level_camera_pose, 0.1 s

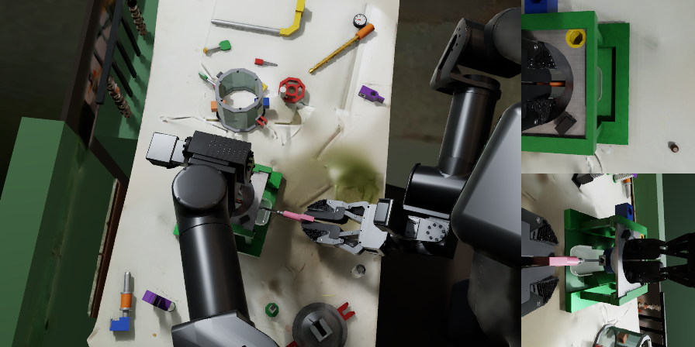R 96 1048 229, -86 45 24, 27 1 96, 10. L -56 1027 271, 3 100 -1, 26 0 97, 3. Camera 1105, 0 96 30, 100 0 0
R524762307414545524527501596010 L486757318503600499526500597003

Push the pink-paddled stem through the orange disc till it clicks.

R523762307414545524527500596000 L486757318503600499526500597000
